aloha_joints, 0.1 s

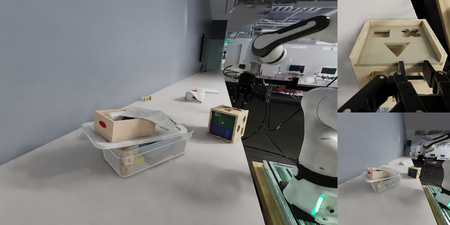R joints 5 -40 -63 -141 -19 112 -104, 225 -325 152, 13 27 -95, -89 46 1, 32. Camera 362 614 358, 23 -93 -29, -96 -26 7
[0.085, -0.698, -1.104, -2.459, -0.339, 1.958, -1.809, 0.37]

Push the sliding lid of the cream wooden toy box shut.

[0.092, -0.693, -1.122, -2.460, -0.350, 1.972, -1.829, 0.36]
